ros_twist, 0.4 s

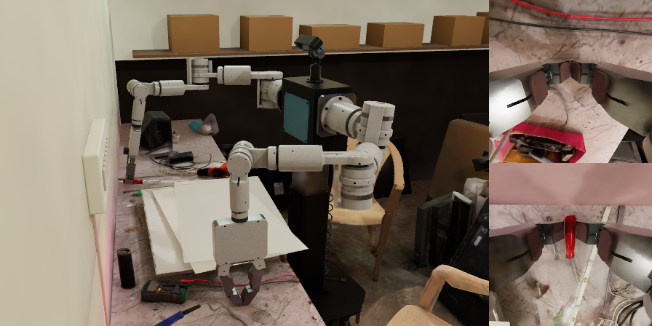R 731 -470 32, 20 -4 -98, -17 -99 0, 22. L 553 562 4, -1 0 -100, -99 14 1, 15. Base. Camera 976 1634 876, -35 -87 -34, -93 38 0

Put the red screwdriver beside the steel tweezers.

right_twist: {linear: {x: 0.009, y: 0.002, z: -0.002}, angular: {x: 0.00, y: 0.00, z: 0.02}}
right_gripper: {position: 0.022}
left_twist: {linear: {x: 0.000, y: 0.000, z: 0.000}, angular: {x: 0.00, y: 0.00, z: 0.00}}
left_gripper: {position: 0.015}
cmd_vel: {linear: {x: 0.000, y: 0.000}, angular: {z: 0.000}}
